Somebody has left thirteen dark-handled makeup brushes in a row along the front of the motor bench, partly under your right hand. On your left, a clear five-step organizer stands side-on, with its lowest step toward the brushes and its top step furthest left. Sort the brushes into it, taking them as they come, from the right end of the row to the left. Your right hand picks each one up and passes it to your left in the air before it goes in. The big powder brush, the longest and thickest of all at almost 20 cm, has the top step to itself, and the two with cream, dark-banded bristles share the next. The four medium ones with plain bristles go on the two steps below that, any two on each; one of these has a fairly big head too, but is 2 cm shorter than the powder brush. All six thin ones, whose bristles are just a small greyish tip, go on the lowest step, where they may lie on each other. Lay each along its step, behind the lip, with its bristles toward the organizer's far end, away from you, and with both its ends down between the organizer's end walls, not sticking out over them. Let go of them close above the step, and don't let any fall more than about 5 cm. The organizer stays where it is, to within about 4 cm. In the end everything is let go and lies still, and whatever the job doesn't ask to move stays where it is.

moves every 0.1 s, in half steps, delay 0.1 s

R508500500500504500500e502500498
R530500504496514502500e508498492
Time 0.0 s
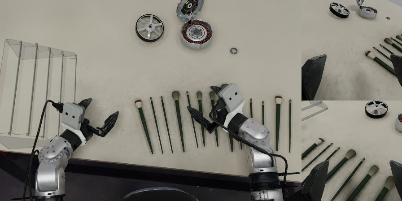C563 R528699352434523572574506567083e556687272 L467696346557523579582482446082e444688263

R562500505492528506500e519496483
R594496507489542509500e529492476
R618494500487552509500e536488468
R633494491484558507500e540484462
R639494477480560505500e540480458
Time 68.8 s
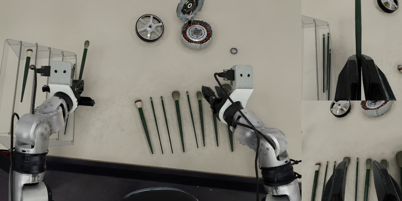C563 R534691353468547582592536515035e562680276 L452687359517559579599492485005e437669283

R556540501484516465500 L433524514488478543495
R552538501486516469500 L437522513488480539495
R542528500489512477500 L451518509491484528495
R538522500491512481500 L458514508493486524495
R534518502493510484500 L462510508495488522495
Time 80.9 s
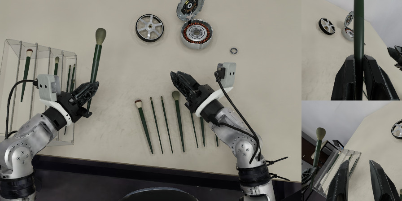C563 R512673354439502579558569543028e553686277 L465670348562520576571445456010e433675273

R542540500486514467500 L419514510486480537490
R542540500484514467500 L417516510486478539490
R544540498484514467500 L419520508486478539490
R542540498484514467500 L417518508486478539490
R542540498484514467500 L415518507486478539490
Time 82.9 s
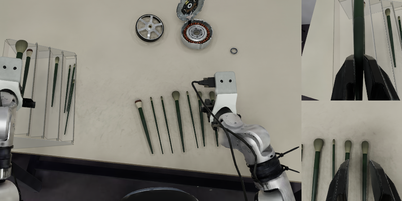C563 R537702350492565576600506505028e560681279 L415679353479568571595530499010e427654279

R520506503496506492500 L470496498500490508490
R522508503497508490500 L464496498499488510490
R522506503498508492500 L470496498500490508490
R518502505500506494500 L474494499502492506490
R514500505 L480492499502494504490
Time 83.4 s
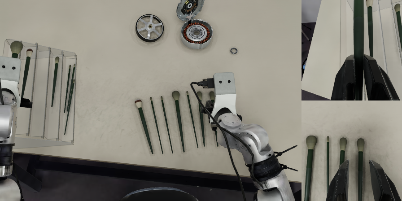C563 R538703349497567574600501503028e559680280 L412680353474568569594535501010e428654280

R514498505 L484492499
R514496507 L484494497
R514496507 L484494497
R512496505 L486494497
R508498502 L490494499
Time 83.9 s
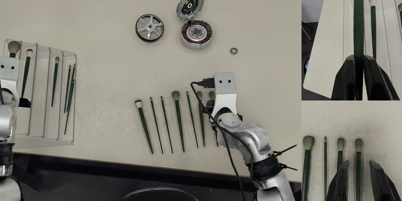C563 R539704350498567574600500502028e559680280 L410680353472567569593536503010e428653280

R506498502 L494496500
L496498500
hold
hold
hold
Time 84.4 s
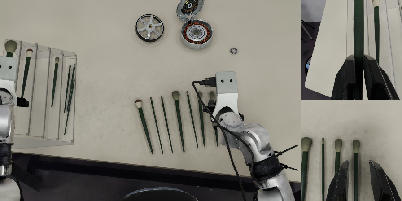C563 R540703350500567575600499501028e559680280 L410679353471567569593536504010e428653280

hold
R498508500 L498508500
R498518500 L496516498
R496538498 L490532497
R492554498498500500500 L488544497
R492550498 L490540499
R492542500 L494534502
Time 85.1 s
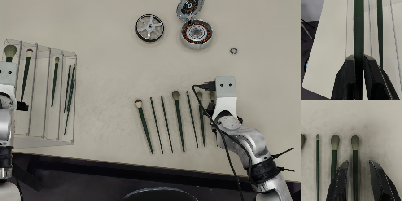C563 R541709350501567575600500500028e559682278 L408684352471566569593536504010e427655279

R494530498 L496524500
R494522498 L498520500
R494512498500500500472 L500514498498502500514
R494508498500500502472 L500512498498502500508
R494506496498498502486 L502510496
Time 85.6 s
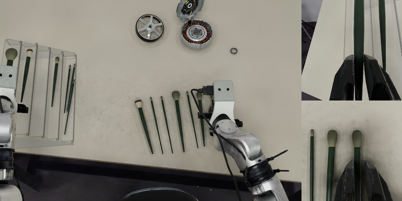C563 R540714350501566575600499499011e558683277 L407687353471566570593536504015e428657278

R494506496498498500493 L498510496
R494508496498498500493 L500510496
R496506496498498500493 L500508496
R494496496 L504494496
R496484496 L508478498
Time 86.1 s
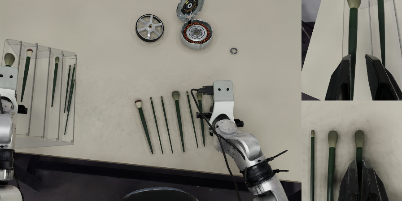C563 R540714350501566575600500499008e558683277 L407688353471566569593536504018e427657278

R490464497500496506493 L522460497500502494508
R486444501505496512493 L536446500505504488508
R474436507513494523493 L554456497507510474505
R464440506516490529493 L566470496512516465500
R460442508518488535493 L574478496514518459500
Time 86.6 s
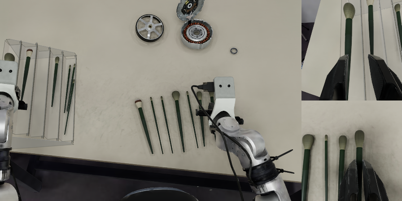C563 R537707350494564576600507502008e559683278 L412681352479567571596529502025e427655278

R460444508518488537493 L578480494514520457500
R460444508518488537493 L578476496514520455500
R460444508520488537493 L578476496514520455500
R458444508520488539493 L578476496516520455500
R458444506520488539493 L580476494514520455500
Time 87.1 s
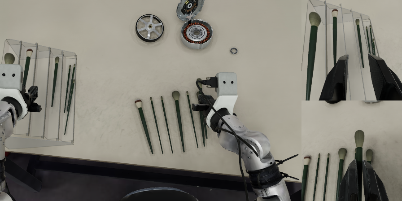C563 R528697351472551582594531513008e559683276 L427678350508562578600499491025e425658274

R460442506518488539493 L578474494516520455500
R460442506518488537493 L578470494517520453500
R460444506518488537493 L576474494517520453500
R460444506520488539493 L576470494516520455500
R462444506520488539493 L575470492516520455500
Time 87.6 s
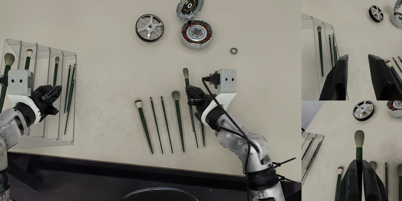C563 R519687353453530583581552527008e556685276 L443675349537547580592469476025e427665272

R464444506518488537493 L575470492516520455500
R466446504518488535493 L573472490516520455500
R464444504518488537493 L573472490516520455500
R464444504518488537493 L573472490516520455500
R464444506518488537493 L571470490516520455500
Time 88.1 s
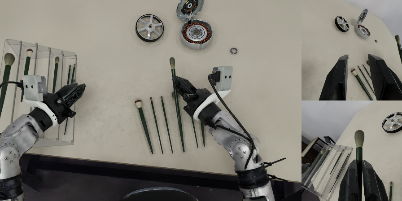C563 R510677354441505580561568541008e551687277 L458672348559523577574445460025e431673271

R464444506518490535493 L571472488514520457500
R464446504518490535493 L569472488514520457500
R462448504518488535493 L571474488514520457500
R464452502518488531493 L567478488514520461500
R472464500513490523493 L547486491510514470500
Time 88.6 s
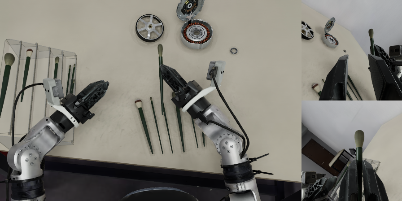C563 R502666355437478575537576553008e545688279 L473667346572494569547431445025e438681271

R476470499511492519493 L538490492507512476500
R476472499511492517493 L537492490505510478500
R476474499509492515493 L537492490505510480500
R478478497507494512493 L530492492505510484500
R480478495507494510493 L526492493505510486500
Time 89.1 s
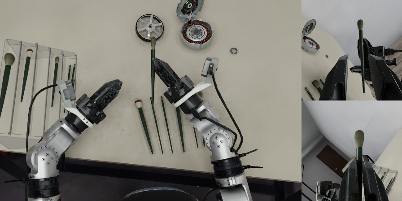C563 R498661356438465570524577560008e540688281 L481665345574478564532427439025e443684272

R484482495508494508493 L522494493503508490500
R484482497508494506493 L522490493503508488500
R482482497506494508493 L524488493505508488500
R480480495506494508493 L526488493505508486500
R482482495506496506493 L524490493505506490500
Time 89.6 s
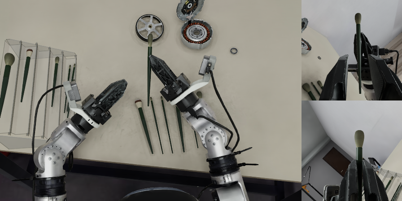C563 R497658357439459568518576562008e538687282 L484665345574472561524426437025e445685272

R486486495506496504493 L518492493502506492500
R488488495504496502493 L514492493502506496500
R488490493 L512494493502506496500
R488490493 L512494495
R488490493 L510494495
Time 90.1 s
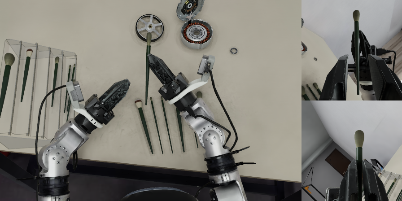C563 R496658357440457567516576563008e538687283 L485665345574469560522426436025e447686272

R490490493 L510492495
R494492496 L508492494
R496496498 L506492496
L504494496
hold
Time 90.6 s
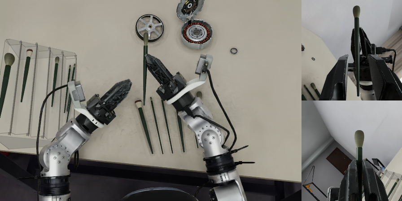C563 R495657356439456566515575564008e537687283 L486664344575468559520427435025e447686273

hold
hold
hold
L510504503
L520506503
L538510506
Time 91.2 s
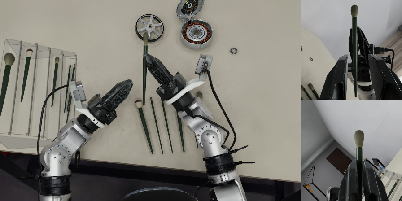C563 R494657356439456566515575564008e537687283 L487663344575467558518427435025e448686273

L550512509
L546510506
L534510506
L518508505500498504474
L508504502500498504474
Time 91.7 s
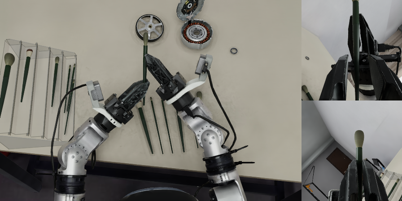C563 R494657356439456566515575564008e537687283 L496665345575467558518426435019e453687274

L502504502500498504488
L504502500502500502494
L502502500502500502494
L502502500500500502494
R502500500500500500519
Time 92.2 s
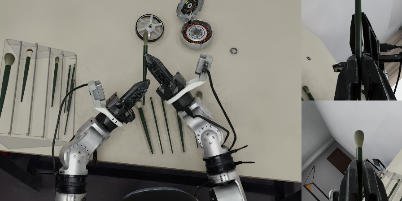C563 R494656356439456565515575565008e537687283 L496665345574468559520427435006e453687274

R500500500500500500519
R500500500500500500514
hold
hold
hold
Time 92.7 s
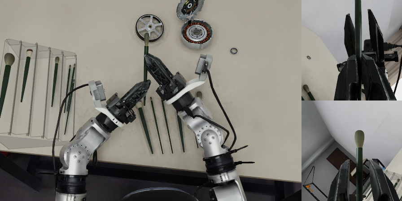C563 R495656356439456566515575564026e538687283 L497666345575469559520426435006e453687274

hold
R510500499 L488498499
R520498497 L478496499
R534506496496502492500 L460500498498496508494
R542514494495506486500 L448506497495492516494
R538526494489510475500 L444516497491486528494
R532534494486510471500 L446524499486484533494
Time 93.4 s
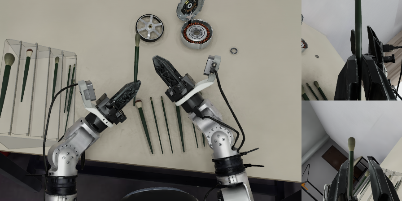C563 R500659356437463568522576562026e542687282 L490666345575476562529428437006e448686273

R530538494486512467500 L448528499484482535494
R530540496484512465500 L448530501484482537494
R530540496484512465500 L446530501484482537494
R530542496484512465500 L444530501486482537494
R532542496484512465500 L444530501486482537494
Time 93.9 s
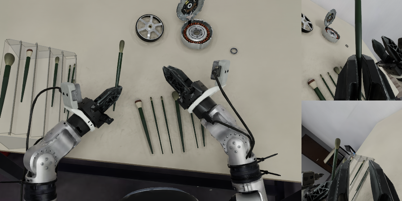C563 R506668354436489576547573550026e549687279 L479673345569505572557435450006e440683271

R532542496484514463500 L444530501486480537494
R532544496484514463500 L442530501484480537494
R532544496484514465500 L442526501486480537494
R532546496484512465500 L442526501486480537494
R532546494484512465500 L442526501486480537494
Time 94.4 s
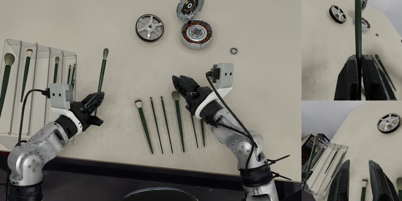C563 R513678354445516582571561536026e554686278 L467679345553532578581452465006e435679270

R534548494482512463500 L440526501486480539494
R532546494482514463500 L440528501486480539494
R532546496484514463500 L442532501484480539494
R532542496484514463500 L440530501486480539494
R536542498484514461500 L438532501486480541494
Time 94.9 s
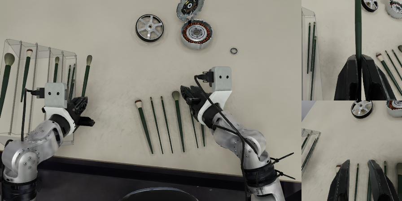C563 R519688352460540582588543522026e556684278 L456685345530553580595476480006e432675272

R536544498484514461500 L434532500484478541494
R536546496484514463500 L434530500484478541494
R538544498484514465500 L436528501486478537494
R532530500489510475500 L448522499491482528494
R528524500491508479500 L454518500491486524494
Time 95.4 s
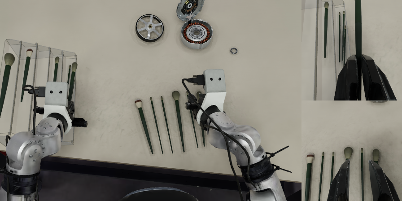C563 R525697351479558579597519512026e556682281 L446690345503565576600503493006e432672275

R526522499493508482500 L460514500493488520494
R524520501493510482500 L462512500493488520494
R522516501495508484500 L464510500495488518494
R520514501495508486500 L468508500495488514494e490486501
R518508503497506490500 L476506499498490508494e488486497
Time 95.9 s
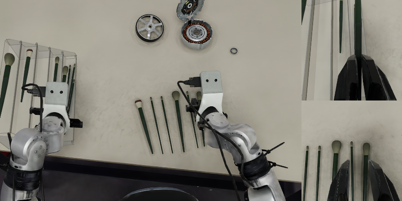C563 R528701350489564576599508508026e555682282 L440693345489568572598518498006e432671276

R518508503497506490500 L480508499498492506494
R516510501497506490500 L480506501498492508494
R518512501497508490500 L474506501495490510494
R514508503498506494500 L476502501498492508494
R512502503 L482500501500494504494
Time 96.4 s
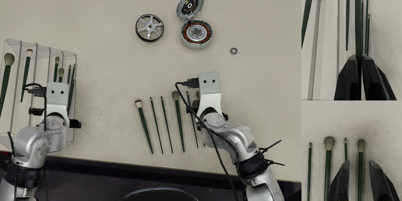C563 R530703350495567574600501505026e554682283 L438695345482569570597524501006e432670276

R510498503 L484498501
R510498503 L486498501
R510498505 L486498501
R510498505 L486496501
R510498503 L488498499
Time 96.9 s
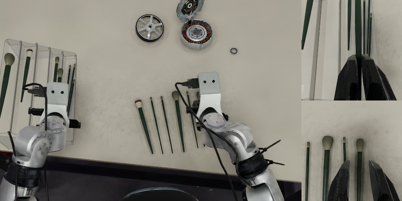C563 R530704350496567574600500505026e554682283 L437695345481569570597525501006e432670276

R508498502 L490498499
R504498502 L494500500
L496502500
hold
hold
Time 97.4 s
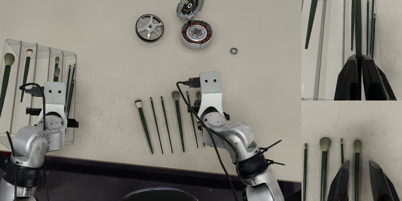C563 R531703350497567574600500504026e554682282 L436695345480569570597525503006e431670276

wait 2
R500510500 L498508500
R500518500 L496516500
R498536498500504500500 L492530500
R494552498 L490540501
R496550498500504498500 L490538503
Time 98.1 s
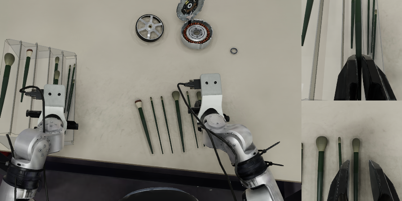C563 R531707350499567575600500502026e554683281 L435698345480569569597525503006e431670275

R498542500 L492532504
R496528498 L494522502
R496522498 L496514502
R494512496498498500474 L498506502500500500514
R494508496498498500474 L498504500498498500508
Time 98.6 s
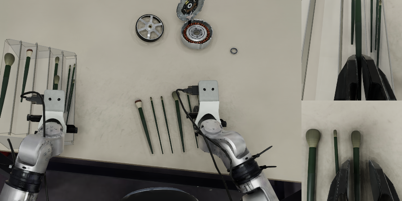C563 R532713350501566575600499500019e553685279 L433704345480569570597525504007e431672273

R494506496498498500488
R494506496498498502493
R494506496498498502493 L504498500
R494506496498498500493 L504498500
R494496496 L508486500
